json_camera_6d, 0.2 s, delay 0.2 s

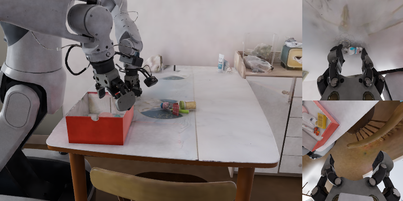R -102 11 841, 19 84 51, 69 26 -68, 119. L -94 -16 1426, -1 93 36, -51 31 -81, 52. Camera 512, 0 -93 -36
{"right": {"position": [-0.102, 0.011, 0.841], "rotation": [0.702, -0.480, 0.527, 0.686, 0.257, -0.680], "gripper": 0.119}, "left": {"position": [-0.094, -0.016, 1.426], "rotation": [0.862, 0.189, -0.471, -0.508, 0.305, -0.806], "gripper": 0.052}}

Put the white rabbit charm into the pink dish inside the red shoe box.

{"right": {"position": [-0.102, 0.011, 0.841], "rotation": [0.702, -0.479, 0.527, 0.687, 0.257, -0.680], "gripper": 0.121}, "left": {"position": [-0.093, -0.066, 1.406], "rotation": [0.862, 0.186, -0.472, -0.507, 0.306, -0.806], "gripper": 0.011}}
